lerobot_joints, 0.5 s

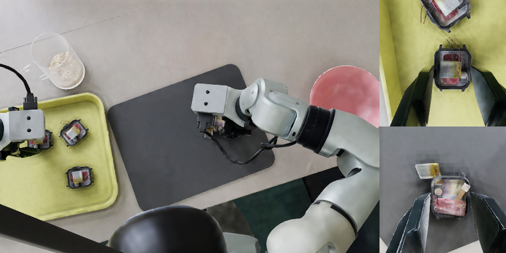R joints -54 -60 51 -19 34 68 41, 243 -123 20, 4 30 -95, 92 -39 -9, 37. L joints -67 64 -74 39 -23 -15 -73, 290 217 17, -7 -40 -91, -99 13 2, 37. Camera 78 -18 946, 18 -4 -98, -23 -97 0
{"right_j1.pos": -53.9, "right_j2.pos": -59.6, "right_j3.pos": 51.0, "right_j4.pos": -19.3, "right_j5.pos": 33.8, "right_j6.pos": 68.4, "right_j7.pos": 41.1, "right_grip.pos": 45, "left_j1.pos": -66.8, "left_j2.pos": 63.8, "left_j3.pos": -74.5, "left_j4.pos": 39.0, "left_j5.pos": -23.2, "left_j6.pos": -15.0, "left_j7.pos": -72.9, "left_grip.pos": 45}

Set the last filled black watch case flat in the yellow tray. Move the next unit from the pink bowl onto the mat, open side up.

{"right_j1.pos": -54.2, "right_j2.pos": -59.7, "right_j3.pos": 50.7, "right_j4.pos": -19.6, "right_j5.pos": 34.0, "right_j6.pos": 68.7, "right_j7.pos": 41.2, "right_grip.pos": 63, "left_j1.pos": -66.8, "left_j2.pos": 64.5, "left_j3.pos": -74.5, "left_j4.pos": 37.7, "left_j5.pos": -23.2, "left_j6.pos": -14.2, "left_j7.pos": -72.5, "left_grip.pos": 63}
